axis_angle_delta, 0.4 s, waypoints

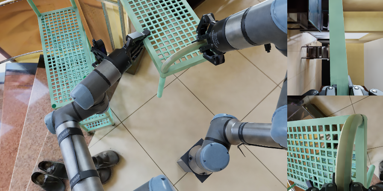R 320 -306 1068, 48 -3 -88, -83 32 -47, 17. L 488 -254 988, 16 -99 -1, 1 -1 100, 18. Camera 158 38 1580, 26 -22 -94, -65 -76 0

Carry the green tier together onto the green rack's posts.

right position: 8.7 13.9 1.6; rotation: -0.16 0.05 -0.99 2.4; gripper: 0.0
left position: 8.9 13.3 1.7; rotation: -0.18 -0.07 -0.98 2.6; gripper: 0.0
